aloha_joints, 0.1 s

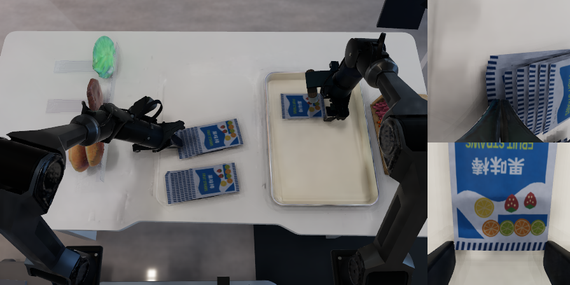R joints 2 122 -88 4 61 -90, 410 -276 23, -2 7 -100, 100 1 -2, 72. L joints -16 107 -48 -65 34 27, 301 106 19, 12 -56 -82, 18 -80 57, 0. Camera -25 -1 857, 36 2 -93, 1 -100 -1
[-0.280, 1.868, -0.831, -1.127, 0.600, 0.472, 0.00, 0.027, 2.134, -1.537, 0.067, 1.069, -1.576, 0.72]

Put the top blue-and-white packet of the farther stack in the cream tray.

[-0.289, 1.872, -0.837, -1.088, 0.598, 0.435, 0.00, 0.020, 2.131, -1.516, 0.057, 1.047, -1.582, 0.66]
